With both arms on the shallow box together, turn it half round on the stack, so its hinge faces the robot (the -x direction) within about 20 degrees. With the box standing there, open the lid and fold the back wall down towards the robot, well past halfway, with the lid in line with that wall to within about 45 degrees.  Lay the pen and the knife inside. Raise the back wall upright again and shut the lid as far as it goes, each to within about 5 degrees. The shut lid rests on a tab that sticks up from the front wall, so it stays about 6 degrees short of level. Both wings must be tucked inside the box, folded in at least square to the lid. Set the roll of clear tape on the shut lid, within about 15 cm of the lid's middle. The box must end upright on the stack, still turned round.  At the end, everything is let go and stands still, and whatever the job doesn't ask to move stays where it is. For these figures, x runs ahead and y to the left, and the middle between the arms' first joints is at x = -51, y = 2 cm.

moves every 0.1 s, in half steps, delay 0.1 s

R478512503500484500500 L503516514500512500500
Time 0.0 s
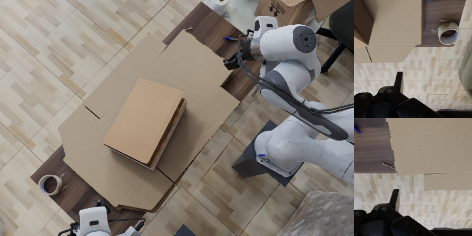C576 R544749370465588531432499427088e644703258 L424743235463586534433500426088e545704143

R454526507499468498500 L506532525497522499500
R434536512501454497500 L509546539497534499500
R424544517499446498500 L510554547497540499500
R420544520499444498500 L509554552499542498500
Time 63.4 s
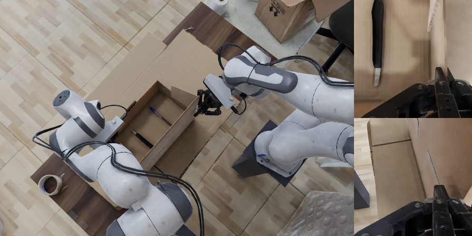C576 R514790323437562453440501580000e621681281 L432808296533590471433500425003e478694232

R555402456511496501500 L496500495
R547424459511496501500 L496500495
R540426461514496497500 L496502495498498501535
R533424461518498496500e557612386 L496502495498498501535
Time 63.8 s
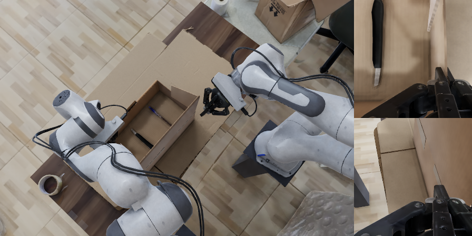C576 R519777320437564456441497581000e634693263 L433808296533590471434500425005e478694232

R532414462521498493500e548618391 L495500497500498500532
R528430470519498494500 L489494506501500502522
R514412461529498492500 L472450516503498503513
R500396449537498490500 L459408522504498505500
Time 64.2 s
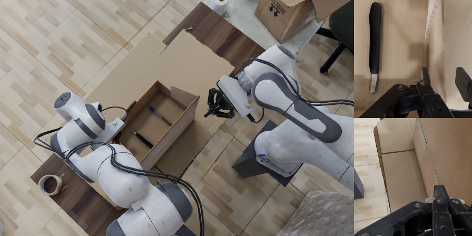C576 R521766317437569464442490581000e640707250 L433809294534589470434500425037e478694232

R475408439538498487500 L437404506505496509500
R458428432536498488500e508558461 L422414488508494510500
R466460442524496490500e501530478 L435444477505494509500
R451476449516494492500 L433468463504494511500
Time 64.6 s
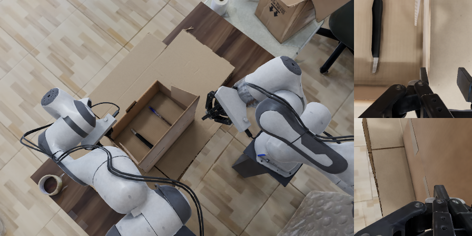C576 R518754311440577480444477579000e643719242 L426798296532591474437501422039e477692229

R434482455513494496500 L428482457504494513500
R415480455516494497500 L422488450505494515500
R403480467511494496500 L415496448508494518500
R395480483505492496500 L413500447510494518500
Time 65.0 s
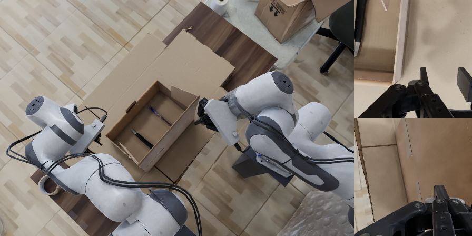C576 R510753307441580490444469577000e641720239 L415796290530593478442499418039e476691226

R394484504499492496500 L421502455510498518500
R393488521494492496500 L432504462510500516500
R394498538492490496500 L441508469509502514500
R395504546491488499500 L446510476509502514500
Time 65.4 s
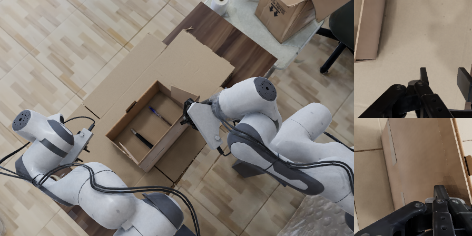C576 R498751308442581495446466577000e632711241 L404797284525595483448498415039e474690224

R398512549491486499500 L446512478507502515500
R398518549491484497500 L444514479506502513500
R400526546490482495500 L442516479506504513500
R401532544488480496500 L441518480506504513500
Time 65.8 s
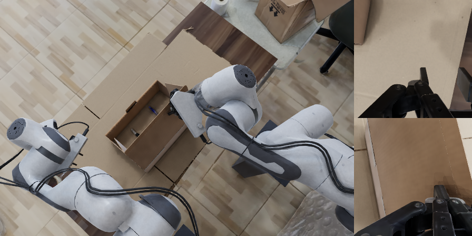C576 R488754317444583494445468577000e619698248 L397799281521597486451498413039e473690223

R403538543486480496500 L439522481506502513500
R405544544485480494500 L437524483506502513500
R410552541485480494500 L438526485506502513500
R414558539487480494500 L439526487508502512500
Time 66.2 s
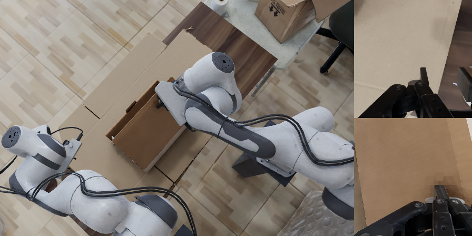C576 R478761325447584489442473577000e605687259 L390801277517598489454498411039e471691223

R420564537487478494500 L439526487508502512500
R423568534487478494500 L439526489508502510500
R428574531487478494500 L439524489508500510500
R431578527487480494500 L437524489508500510500
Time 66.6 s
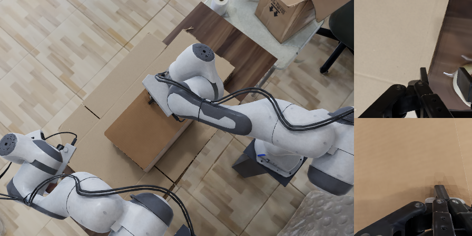C576 R470771332451586484439480576000e594680275 L382805275513599491457497410039e469692223

R438582523486480496500 L435524490508500512500
R442586517486480496500 L436524492508502512500
R449582513486482496500 L436522492508502512500
R454576507486484496500 L436522492508502512500e471518501
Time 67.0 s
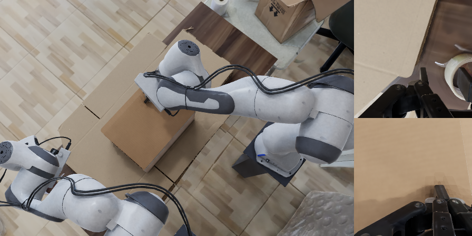C576 R466782336456587480435484574000e586678292 L376808272509599494460498408039e467693224

R461560503487486498500 L434522493508500510500e469518502
R466546499487488500500 L434522493508500510500
R470536498492492501500 L433522495508502510500
R473530496494492500500 L432522498508502512500
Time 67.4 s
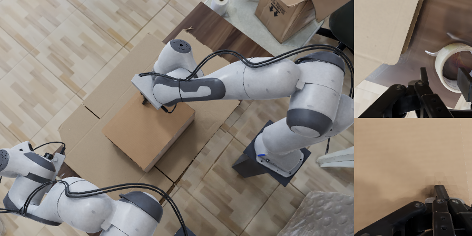C576 R463793337459587474431489572000e581679308 L368812268505600497464499407039e463695224

R479520494496494499500 L444516504508504510500
R482516491496494499500 L456512508505504509500
R490488495496494499500 L468506513504506505500
R496458499496492501500 L475502515504508505500
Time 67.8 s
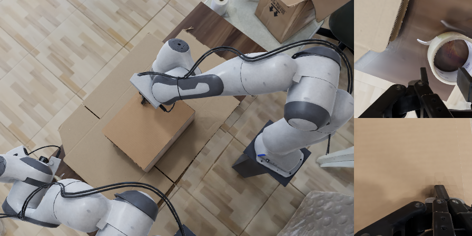C576 R461795338459587473431490572000e580680312 L363814266502600498466499406039e461697224

R496458499496492501500 L478500516504508505500
R514442510496492499500 L479500513503508503500
R532434519496494499500 L479500513503508503500
R546424529496494499500 L481500513503508503500
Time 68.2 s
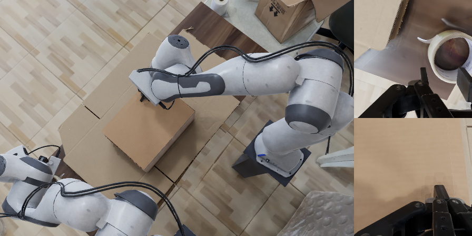C576 R461790340459587473431489572000e581679309 L362814267501600499466499406039e461697225

R542434524496492501500 L482500510503506503500
R547436526496490501500 L487502506
R552438529496488501500 L493502504
R558434535496488501500
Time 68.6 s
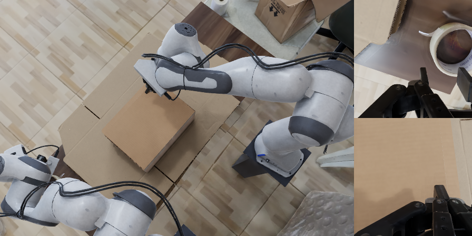C576 R466782345459587474432490573000e584678302 L360814268500600500464500407039e460698225

R547444528497490503500
R547442528495490504540
R551440527495488504540
R556436534495488504540
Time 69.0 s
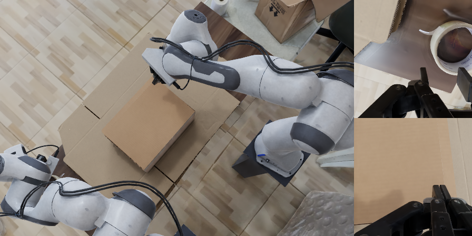C576 R475775353460588474432491573008e587677296 L360814269500600500463500407039e459699225

R545444527496488506540
R547442528495488504540
R550442530495488504540
R556436536495488504540
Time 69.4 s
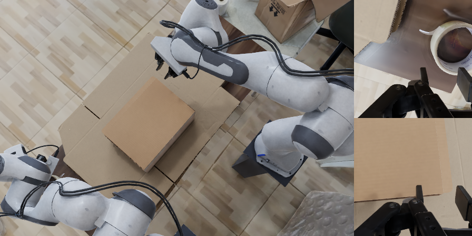C576 R482767359460588474432491573045e588677292 L360814269500600500463500407039e459699225

R548446530497488503537
R547450528496488501528
R546458525498486501519
R544462523497486499510
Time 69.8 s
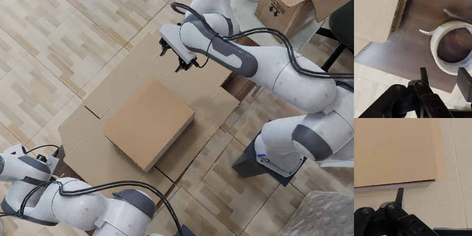C576 R489760365458587473433490574083e590677291 L360814269500600500463500407039e459699225

R541466522497486499500
R537470517497486499500
R532474513497486499500
R528478509498486501500
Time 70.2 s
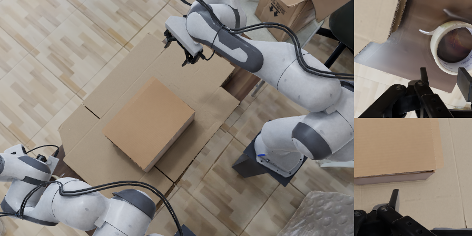C576 R493756369458587473433490574088e590677290 L360814269500600500463500407039e459699225

R526480508498486501500
R526482508497486499500
R526482508497486499500
R526484508497486499500
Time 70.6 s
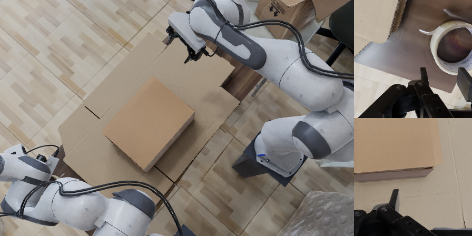C576 R495754371458587473433490573088e591677291 L360814269500600500463500407039e459699225

R523486505497486499500
R520490502497488499500
R516494499497488499500
R516496497497488499500
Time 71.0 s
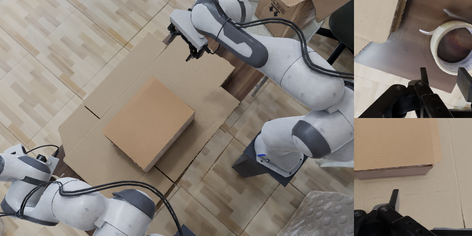C576 R496752372458587473433490573088e591677291 L360814269500600500463500407039e459699225

R516496497497488499500
R516496497497488499500
R513494500498490501500
R505496503498492501500
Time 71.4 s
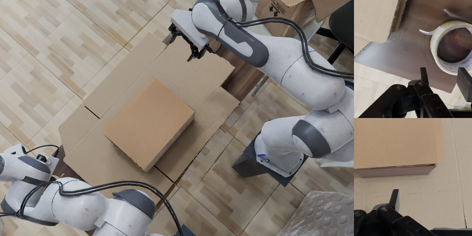C576 R498752371459587472431491572088e591677291 L360814269500600500463500407039e459699225

hold
R496502501
R494504502
R496504499
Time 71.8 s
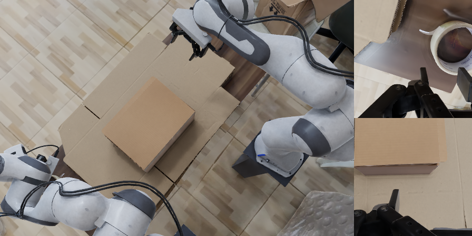C576 R499751371460587471429491570088e591677291 L360814269500600500463500407039e459699225

R496502499
hold
hold
hold
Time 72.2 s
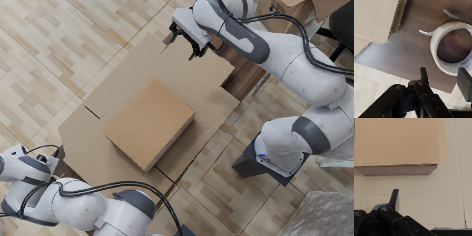C576 R498752372460586470429491570088e591677293 L360814268500600500463500407039e459698225

hold
hold
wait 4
L503528497
L504558494
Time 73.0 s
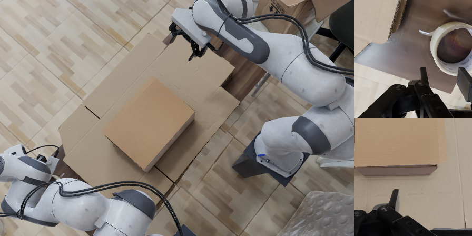C576 R498752371460586470428491569088e591677293 L360814268500600500463500407039e459698225

L504586494
L503604495
L497612499
L492614503
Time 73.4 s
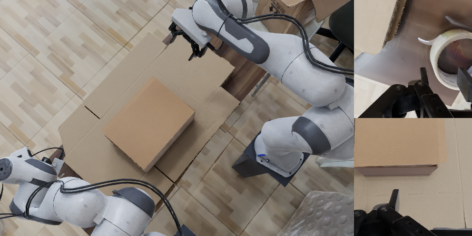C576 R498752371460586470428491569088e591677293 L362822267500600500465500406039e459700226

L489592504500506500500
L486570503500506500500
L485544505502506499500
L484526508502506499500
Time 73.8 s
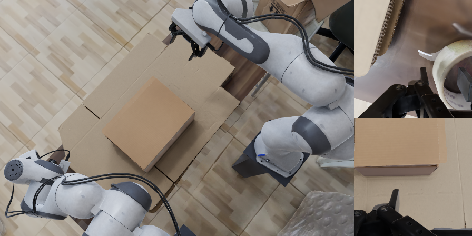C576 R498752371460586470428491569088e591677293 L363836266500600499466499406039e455706230

L484516508502508499500
L484512508502508499500
L484512508502508499500
L484512508502506499500
L484512508502506499462
